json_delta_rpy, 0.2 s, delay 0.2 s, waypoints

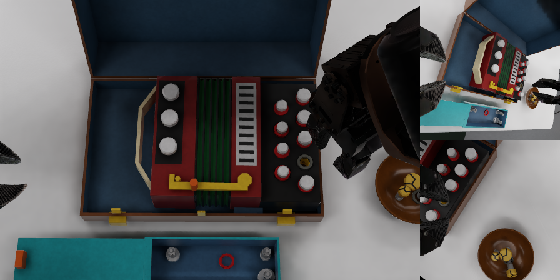R 436 -138 98, 1 0 -100, -82 -58 -1, 25. L 380 248 155, 23 -70 -68, -95 -32 1, 29. Camera 159 0 861, 36 2 -93, 3 -100 -1

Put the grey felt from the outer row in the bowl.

{"right": {"position": {"x": 2.4, "y": 17.4, "z": -3.4}, "rotation": {"roll": 0.0, "pitch": 0.1, "yaw": 0.1}}, "left": {"position": {"x": -0.1, "y": 0.0, "z": -0.1}, "rotation": {"roll": 0.3, "pitch": 0.1, "yaw": 0.4}}}
